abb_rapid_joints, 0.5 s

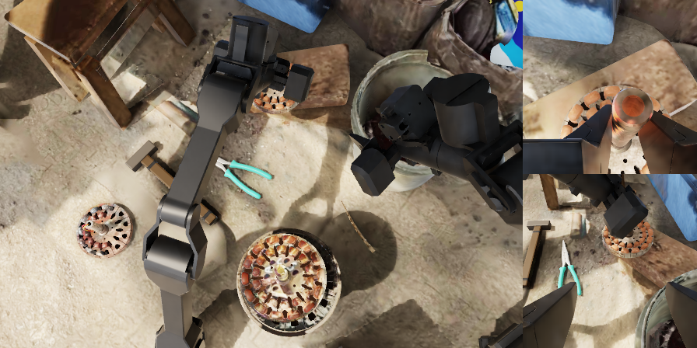R joints 36 95 112 -55 -9 -6, 348 -26 359, 54 58 -61, 73 -68 -1, 57. L joints -18 120 119 -44 3 3, 538 129 227, 65 -26 -71, -37 -93 0, 12. Camera 75 86 980, 30 8 -95, 2 -100 -8
T_ROB_R: MoveAbsJ [36.0,95.3,111.9,-55.0,-9.2,-6.3], vmax, fine, tool0;
T_ROB_R: g_MoveTo 57.2;
T_ROB_L: MoveAbsJ [-17.9,120.4,119.0,-44.2,2.5,2.9], vmax, fine, tool0;
T_ROB_L: g_MoveTo 12.3;

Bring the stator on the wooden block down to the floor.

T_ROB_R: g_MoveTo 57.4;
T_ROB_L: MoveAbsJ [-19.5,115.0,106.4,-37.9,6.5,6.9], vmax, fine, tool0;
T_ROB_L: g_MoveTo 0.0;
